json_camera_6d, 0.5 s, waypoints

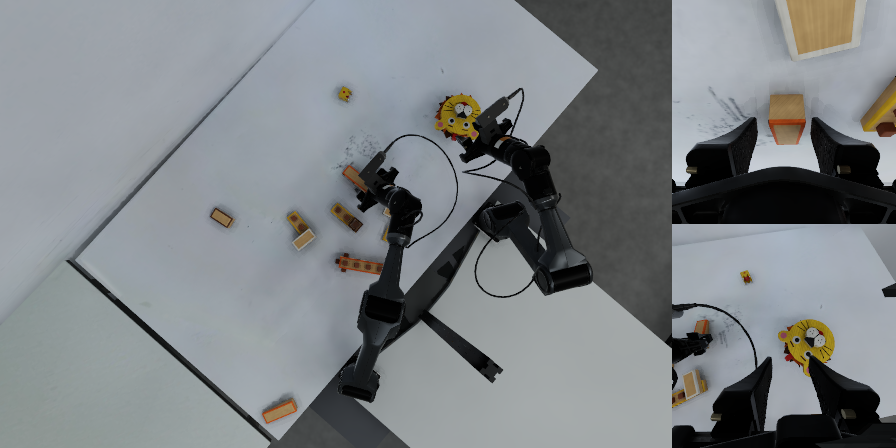R 332 -229 1179, -36 -41 84, 78 -63 3, 47. L 84 -114 1316, -38 -30 88, -66 75 -3, 55. Camera 1340, 0 -4 -100
{"right": {"position": [0.332, -0.229, 1.179], "rotation": [-0.513, -0.660, -0.548, 0.777, -0.629, 0.030], "gripper": 0.047}, "left": {"position": [0.084, -0.114, 1.316], "rotation": [0.650, 0.589, 0.481, -0.659, 0.751, -0.029], "gripper": 0.055}}

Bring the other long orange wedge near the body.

{"right": {"position": [0.333, -0.229, 1.179], "rotation": [-0.515, -0.660, -0.548, 0.777, -0.629, 0.028], "gripper": 0.048}, "left": {"position": [0.027, -0.096, 1.264], "rotation": [0.699, 0.558, 0.447, -0.602, 0.797, -0.052], "gripper": 0.057}}
